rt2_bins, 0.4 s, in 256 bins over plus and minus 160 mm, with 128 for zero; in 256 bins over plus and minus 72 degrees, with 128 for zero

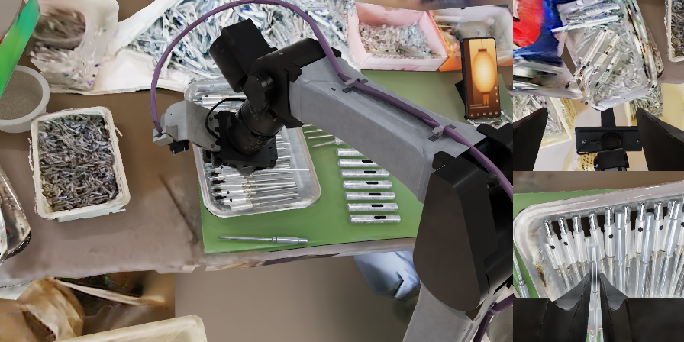R 334 -118 63, 4 24 -97, 100 0 4, 9. L 278 354 296, 46 -1 -89, -1 -100 0, 87. Camera -3 10 703, 45 -20 -87, -9 -98 18

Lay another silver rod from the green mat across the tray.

0 128 128 114 126 132 128 255 128 128 128 128 128 128 0
